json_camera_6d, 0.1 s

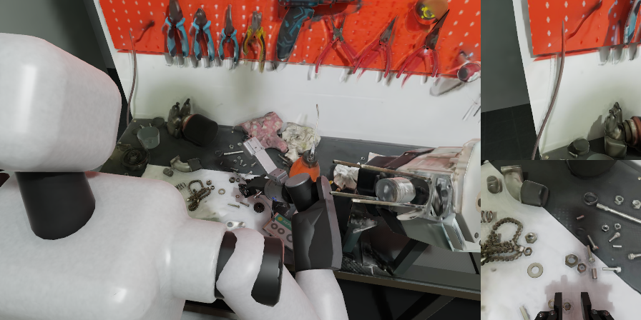R 15 71 920, -48 1 88, 78 -46 43, 19. L -455 -141 903, 40 -45 80, 91 32 -28, 70. Camera 769, 0 -69 -72
{"right": {"position": [0.015, 0.071, 0.920], "rotation": [-0.407, -0.889, -0.211, 0.778, -0.459, 0.430], "gripper": 0.019}, "left": {"position": [-0.455, -0.141, 0.903], "rotation": [0.130, -0.837, -0.531, 0.907, 0.317, -0.277], "gripper": 0.070}}

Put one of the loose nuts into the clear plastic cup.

{"right": {"position": [0.057, 0.041, 0.954], "rotation": [-0.330, -0.930, -0.161, 0.867, -0.366, 0.338], "gripper": 0.018}, "left": {"position": [-0.455, -0.141, 0.903], "rotation": [0.130, -0.837, -0.531, 0.907, 0.317, -0.277], "gripper": 0.070}}
